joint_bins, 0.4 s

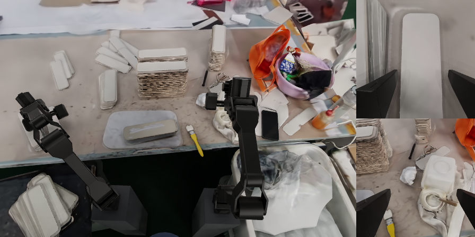R joints -1 70 73 -44 -1 1, 353 -229 269, 76 1 -65, -1 -100 -3, 86. L joints 46 127 94 -29 7 12, 378 600 26, 41 26 -87, 54 -84 0, 66. Camera -180 -38 947, 54 0 -84, 3 -100 2

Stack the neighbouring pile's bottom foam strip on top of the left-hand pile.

128 128 128 128 128 128 255 129 130 125 133 128 129 194
